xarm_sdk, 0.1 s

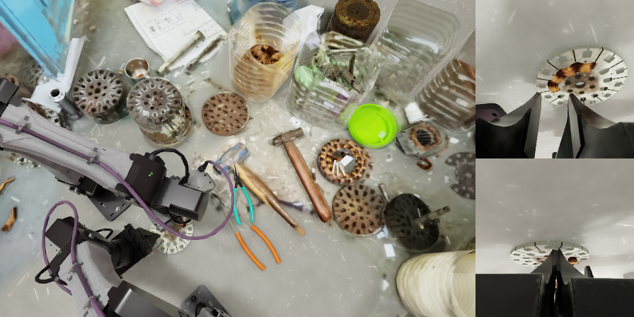R 18 23 16, 24 0 -97, 14 99 3, 0. L 69 41 30, 3 -4 -100, -14 -99 4, 31. Camera 114 -167 799, 23 24 -94, 72 -70 0
right.set_servo_cartesian([18.2, 23.3, 16.2, 178.2, 13.9, 171.6])
right.set_gripper_position(0)
left.set_servo_cartesian([69.1, 41.1, 30.1, 177.8, -1.8, -8.2])
left.set_gripper_position(308)

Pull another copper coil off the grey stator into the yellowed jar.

right.set_servo_cartesian([15.9, 15.1, 7.3, 180.6, 12.8, 171.6])
left.set_servo_cartesian([68.6, 36.6, 22.4, 179.5, -0.5, -9.1])
left.set_gripper_position(297)
